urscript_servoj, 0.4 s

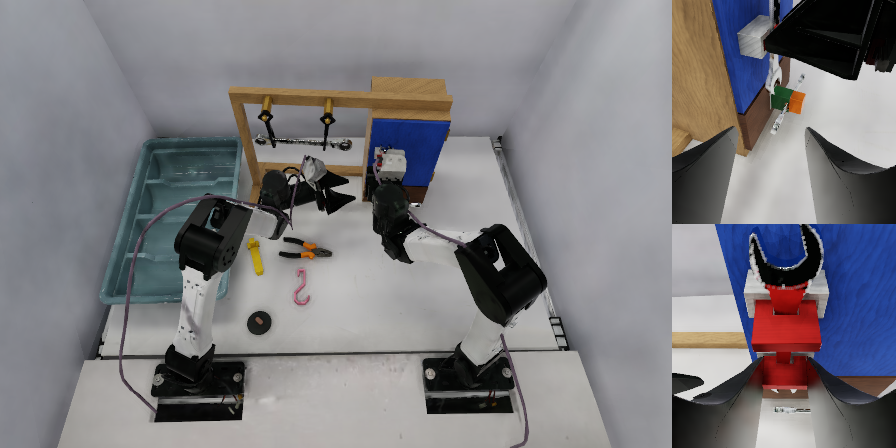R joints 33 100 49 46 36 2, 452 -128 187, 100 -6 -6, -6 -100 1, 34. L joints -25 129 69 66 49 -6, 442 -42 141, 28 -96 8, -96 -28 2, 56. Camera -167 10 942, 53 -2 -85, -2 -100 1
servoj([0.5796, 1.7420, 0.8639, 0.7959, 0.6340, 0.0412]) # right
rq_move(162) # right
servoj([-0.4426, 2.2485, 1.2061, 1.1556, 0.8528, -0.1029]) # left
rq_move(100) # left

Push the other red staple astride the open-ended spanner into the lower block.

servoj([0.5790, 1.7437, 0.8678, 0.7917, 0.6337, 0.0377]) # right
rq_move(255) # right
rq_move(97) # left
